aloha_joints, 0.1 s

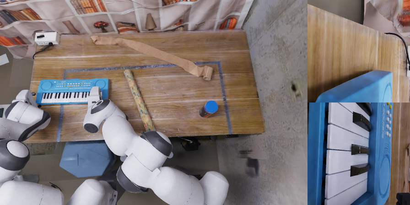R joints 56 48 -14 -94 -83 157 78, 543 245 67, 75 3 -67, 66 2 75, 76. L joints 53 39 -19 -110 -106 159 97, 544 622 74, 77 -1 -64, 64 2 77, 77. Camera 199 -47 1152, 26 -2 -96, -6 -100 1
[0.932, 0.675, -0.334, -1.913, -1.857, 2.776, 1.691, 0.99, 0.976, 0.840, -0.250, -1.644, -1.448, 2.739, 1.358, 0.98]

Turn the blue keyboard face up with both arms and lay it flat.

[0.901, 0.711, -0.314, -1.890, -1.809, 2.841, 1.661, 1.00, 0.945, 0.852, -0.229, -1.649, -1.395, 2.739, 1.316, 1.00]
